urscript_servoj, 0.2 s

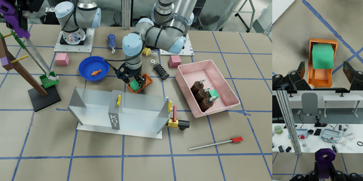R joints 88 -105 101 -144 -86 -3, 570 -242 563, 84 4 -55, 5 -100 1, 23. L joints -115 -106 -110 -60 93 -339, 405 56 89, -9 10 -99, -72 -69 0, 76. Camera 874 6 796, -50 7 -87, 2 100 7
servoj([1.5314, -1.8290, 1.7601, -2.5071, -1.5005, -0.0530]) # right
rq_move(189) # right
servoj([-2.0048, -1.8544, -1.9241, -1.0515, 1.6260, -5.9137]) # left
rq_move(34) # left

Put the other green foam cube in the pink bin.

rq_move(254) # right
servoj([-2.0026, -1.8840, -1.9578, -0.9913, 1.6251, -5.9115]) # left
rq_move(35) # left
